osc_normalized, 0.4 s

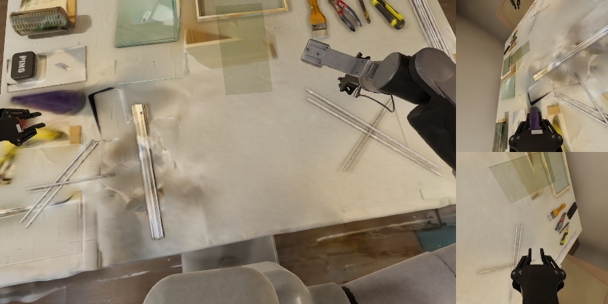R 481 -363 203, 54 -14 -83, 68 -51 53, 22. L 509 414 155, 48 -64 -61, -72 12 -69, 21. Camera 154 -23 796, 29 -4 -96, -16 -99 -1

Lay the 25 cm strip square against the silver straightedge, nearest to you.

[-0.114, -0.097, -0.021, -0.299, 0.184, 0.051, 0.41, -0.118, 0.143, -0.011, 0.371, 0.054, -0.213, 0.41]
